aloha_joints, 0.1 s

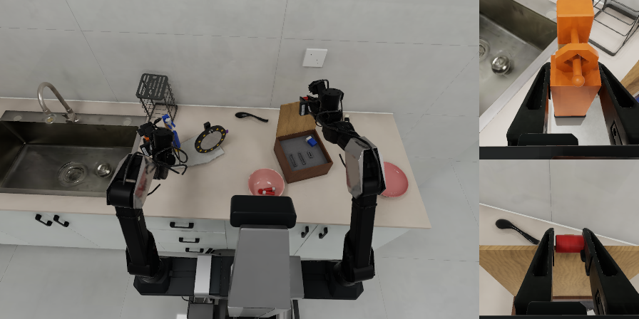R joints 13 128 -102 -4 4 -3, 580 -200 298, 90 26 -34, 28 -96 1, 22. L joints -7 110 -47 -36 39 -18, 443 389 203, 75 54 -37, 58 -81 -1, 34. Camera -172 47 1051, 53 0 -85, 2 -100 2
[-0.123, 1.919, -0.822, -0.636, 0.689, -0.308, 0.33, 0.225, 2.227, -1.782, -0.067, 0.063, -0.046, 0.21]

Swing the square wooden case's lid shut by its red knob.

[-0.117, 1.923, -0.829, -0.634, 0.680, -0.297, 0.00, 0.225, 2.227, -1.782, -0.067, 0.063, -0.046, 0.00]
